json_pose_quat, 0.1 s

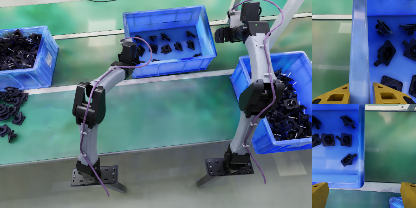R 539 -344 296, 70 7 -71, 9 -100 -1, 77. L 586 132 167, 87 7 -49, 7 -100 0, 16. Camera -151 18 938, 48 -1 -88, -6 -100 -2
{"right": {"position": [0.539, -0.344, 0.296], "rotation": [0.021, -0.924, -0.040, -0.380], "gripper": 0.077}, "left": {"position": [0.586, 0.132, 0.167], "rotation": [0.019, -0.863, -0.032, -0.504], "gripper": 0.016}}

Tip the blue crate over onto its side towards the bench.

{"right": {"position": [0.545, -0.340, 0.291], "gripper": 0.076}, "left": {"position": [0.560, 0.131, 0.171], "rotation": [0.024, -0.825, -0.039, -0.563], "gripper": 0.000}}
